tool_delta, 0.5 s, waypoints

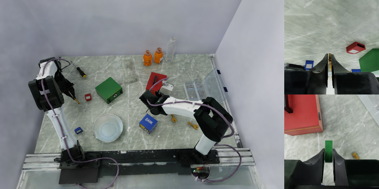R 120 872 485, 34 58 74, 91 1 -43, 14. L -416 902 530, 13 98 -14, 68 2 73, 5. Camera 952, 0 85 52, 100 0 0

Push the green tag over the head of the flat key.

R511442405562496452486 L378586429498502501495
